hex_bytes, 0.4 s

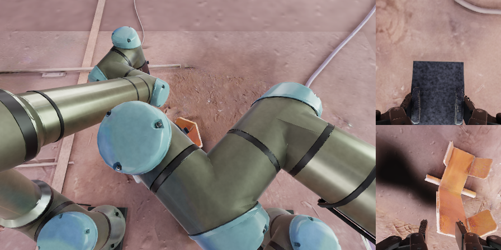R -13 475 132, 14 97 22, -56 -11 82, 37. L -183 687 443, 1 100 0, -23 0 97, 61. Camera 746, -1 91 41, 100 1 0

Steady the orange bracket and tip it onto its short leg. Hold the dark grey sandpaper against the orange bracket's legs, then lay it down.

8057F87B88008008009238238989B88008008009A2
